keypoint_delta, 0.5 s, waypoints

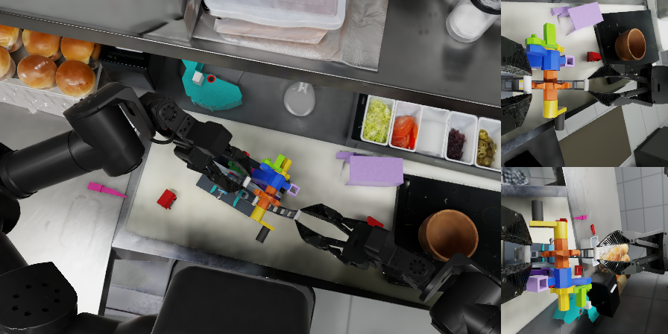R 111 875 104, -78 43 46, 51 0 86, 23. L -14 836 178, 59 74 -33, -50 2 -86, 24. Camera 1110, 0 97 24, 100 0 0

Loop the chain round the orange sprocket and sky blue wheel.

R498504502508502510495502488 L511499491505503516491503492
